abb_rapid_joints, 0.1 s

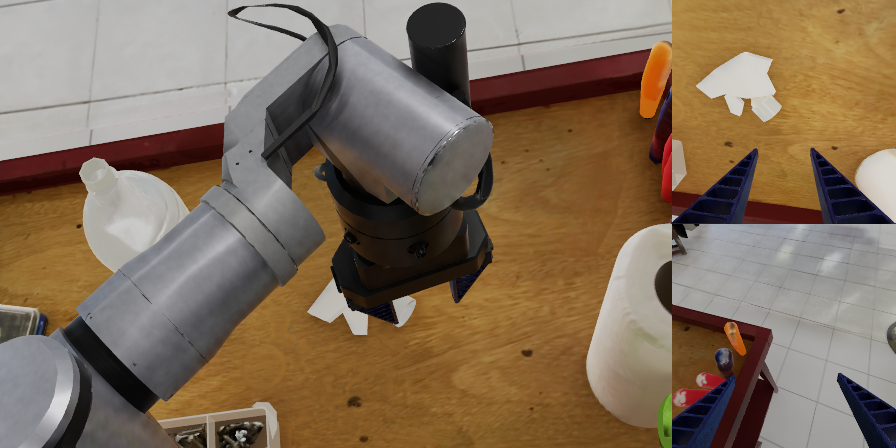R joints -10 -7 -6 -137 -14 88 -93, 432 -220 145, 78 12 -62, 15 -99 -1, 103. L joints -64 53 -55 -102 74 92 27, 357 162 73, 0 0 -100, 3 -100 0, 55. Camera 67 190 796, 48 3 -88, -25 -95 -17
T_ROB_R: MoveAbsJ [-10.0,-6.7,-6.3,-137.2,-13.7,87.7,-92.9], vmax, fine, tool0;
T_ROB_R: g_MoveTo 103.4;
T_ROB_L: MoveAbsJ [-63.6,53.0,-55.2,-101.6,74.5,91.8,27.5], vmax, fine, tool0;
T_ROB_L: g_MoveTo 54.6;

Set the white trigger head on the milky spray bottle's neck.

T_ROB_L: MoveAbsJ [-63.0,53.3,-54.1,-99.6,74.5,91.5,20.5], vmax, fine, tool0;
T_ROB_L: g_MoveTo 53.5;
